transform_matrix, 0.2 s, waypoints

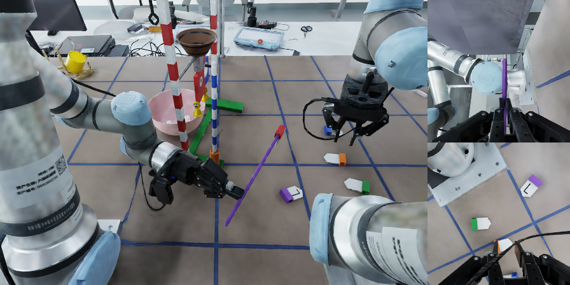R 281 -326 151, -6 -11 -99, 46 88 -12, 31. L 131 -47 133, -50 -87 1, 0 0 -100, 7. Camera -133 -7 579, 68 2 -73, 2 -100 -2
right matrix: -0.887 0.457 -0.059 0.281 0.461 0.881 -0.106 -0.326 0.004 -0.122 -0.993 0.151; gripper: 0.031
left matrix: -0.868 -0.004 -0.497 0.131 0.497 -0.004 -0.868 -0.047 0.002 -1.000 0.006 0.133; gripper: 0.007

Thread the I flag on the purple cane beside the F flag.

right matrix: -0.887 0.456 -0.066 0.243 0.461 0.880 -0.114 -0.396 0.006 -0.132 -0.991 0.101; gripper: 0.032
left matrix: -0.867 0.001 -0.499 0.130 0.499 -0.005 -0.867 -0.048 -0.003 -1.000 0.004 0.133; gripper: 0.000
